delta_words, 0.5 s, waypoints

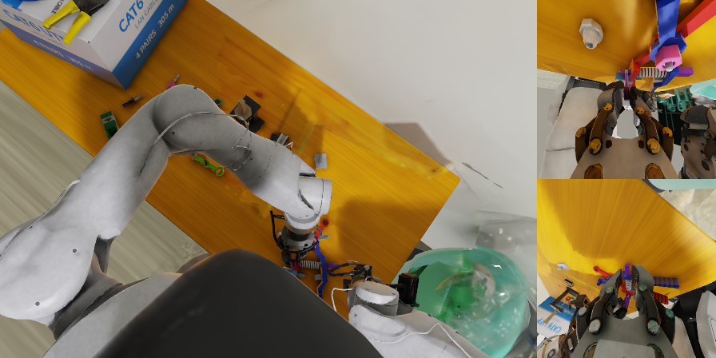R 218 952 -9, 11 96 26, -12 28 -95, 16. L 66 975 40, -5 87 -49, 100 1 -10, 8. Camera 1039, 0 97 25, 100 0 0

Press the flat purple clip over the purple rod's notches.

R right 0 close 1 L down 13 away 2 tipaway 0 close 8
